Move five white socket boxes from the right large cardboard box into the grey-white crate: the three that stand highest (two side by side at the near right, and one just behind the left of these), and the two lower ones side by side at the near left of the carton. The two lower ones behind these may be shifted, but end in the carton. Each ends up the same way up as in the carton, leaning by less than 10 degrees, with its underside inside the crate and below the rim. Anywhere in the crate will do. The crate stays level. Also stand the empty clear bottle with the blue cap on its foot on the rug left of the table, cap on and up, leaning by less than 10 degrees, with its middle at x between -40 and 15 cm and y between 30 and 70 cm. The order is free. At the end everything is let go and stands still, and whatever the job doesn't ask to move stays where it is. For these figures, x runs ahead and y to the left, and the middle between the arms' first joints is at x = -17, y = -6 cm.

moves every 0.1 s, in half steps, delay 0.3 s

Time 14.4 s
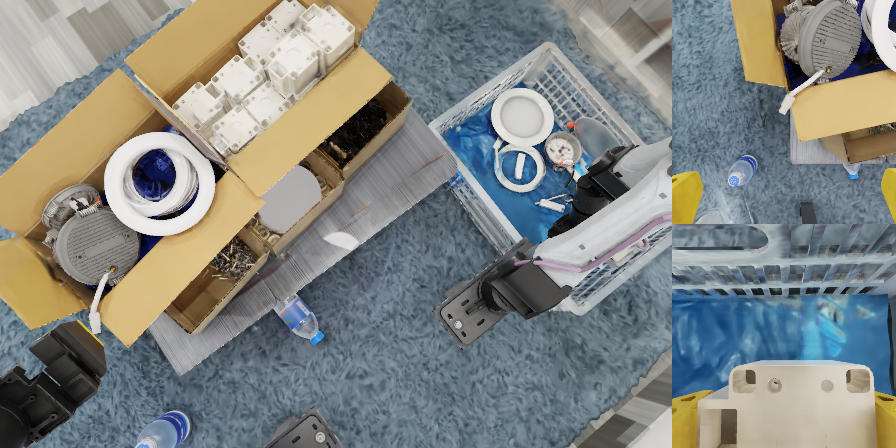C580 R630725273532586460418504442074 L420612229467586538580503561095

R502524484495502494490
R498516482493502495490
R495506479491502499490
R493498478491502499490
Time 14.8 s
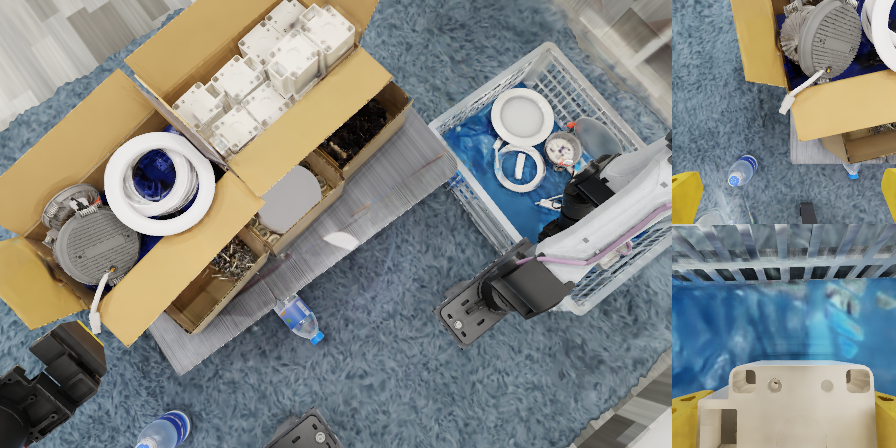C580 R630733274533586461418505442074 L420612229467586538580503561095

R491494474490502500490
R490494473490502500490
R488494472489502502490
R486494471489502502490
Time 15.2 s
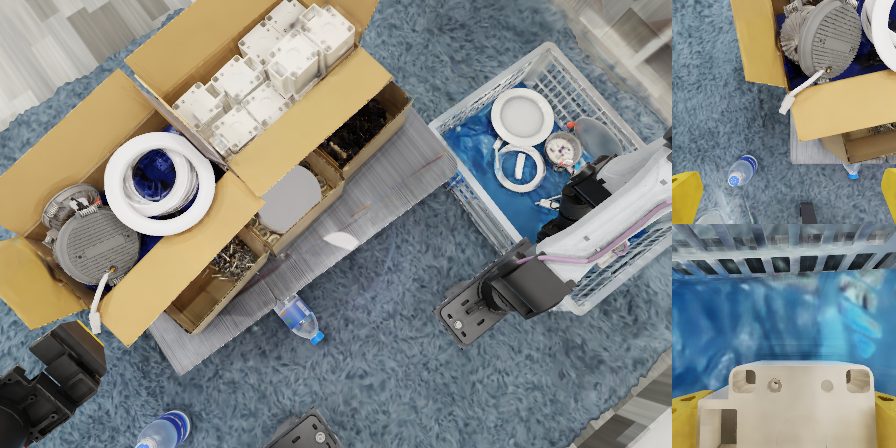C580 R631736275535586463418508443074 L420612229467586538580503561095

R486494471489502502490
R488494475489500502490
R493494483492500501490
R495496489494500501490
